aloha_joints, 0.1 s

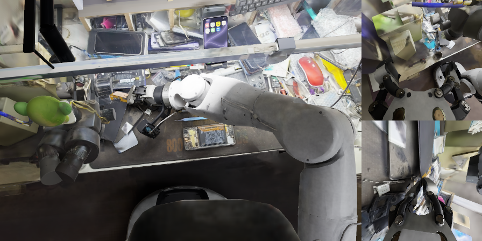R joints 23 -87 -49 -77 -66 8 -18, 474 158 37, 15 84 -51, 16 49 86, 5. L joints -17 51 -16 -125 -24 -33 -63, 250 459 270, 75 -28 -60, -35 -94 0, 120. Camera 203 9 836, 23 -1 -97, -4 -100 0
[-0.291, 0.891, -0.287, -2.187, -0.415, -0.569, -1.092, 1.00, 0.408, -1.522, -0.862, -1.347, -1.154, 0.143, -0.313, 0.04]

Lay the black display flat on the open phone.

[-0.291, 0.891, -0.287, -2.187, -0.415, -0.569, -1.092, 1.00, 0.424, -1.458, -0.851, -1.414, -1.172, 0.234, -0.299, 0.00]
